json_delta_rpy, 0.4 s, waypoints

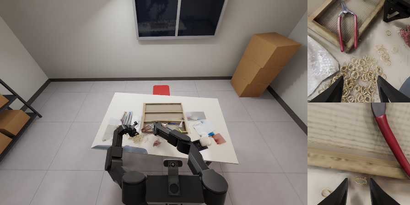R 534 73 12, 3 1 -100, 14 -99 0, 31. L 516 282 97, 26 -55 -79, -83 -55 11, 50. Camera -122 73 1216, 68 3 -74, 1 -100 -3

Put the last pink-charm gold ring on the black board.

{"right": {"position": {"x": -1.6, "y": -5.0, "z": -5.0}, "rotation": {"roll": -0.2, "pitch": 0.6, "yaw": -0.7}, "grip": 0.19}, "left": {"position": {"x": 0.0, "y": 0.3, "z": -0.1}, "rotation": {"roll": 0.0, "pitch": 0.0, "yaw": -0.1}}}
